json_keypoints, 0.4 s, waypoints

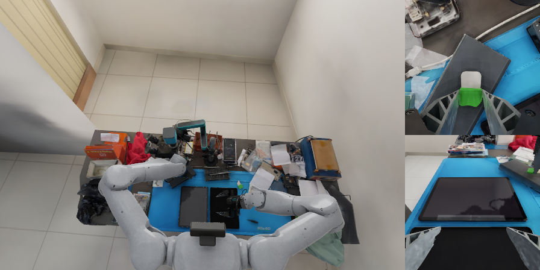R 227 -65 69, 0 82 -57, 100 0 0, 82. L 397 142 44, 13 -7 -99, -46 -89 0, 28. Camera 25 17 1273, 47 1 -88, 3 -100 0
{"right": {"points": [226.6, -163.2, 138.1, 175.7, -64.6, 69.5, 277.9, -65.2, 69.1]}, "left": {"points": [381.3, 150.5, 163.0, 385.4, 120.9, 44.3, 407.8, 163.6, 44.2]}}

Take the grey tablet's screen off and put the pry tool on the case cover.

{"right": {"points": [227.8, -162.9, 138.3, 176.1, -64.9, 69.5, 278.2, -64.5, 69.1]}, "left": {"points": [382.3, 149.0, 157.3, 393.2, 132.2, 38.5, 403.0, 150.2, 38.7]}}
